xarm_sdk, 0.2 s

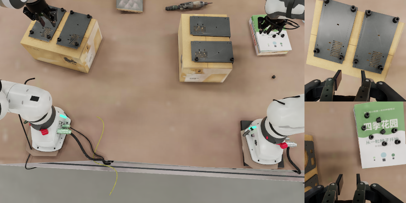R 472 -507 189, -1 0 -100, 0 -100 0, 32. L 378 509 294, 0 0 -100, 2 -100 0, 44. Camera -278 22 1205, 33 1 -94, 5 -100 1
right.set_servo_cartesian([472.1, -506.9, 189.4, -179.7, 0.4, 0.2])
right.set_gripper_position(310)
left.set_servo_cartesian([377.8, 509.2, 293.9, -180.0, 0.2, 1.2])
left.set_gripper_position(431)

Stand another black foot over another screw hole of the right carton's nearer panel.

right.set_servo_cartesian([501.9, -548.0, 170.4, -180.0, 0.2, 1.4])
right.set_gripper_position(317)
left.set_servo_cartesian([377.9, 509.3, 293.9, -179.9, 0.2, 1.2])
left.set_gripper_position(424)
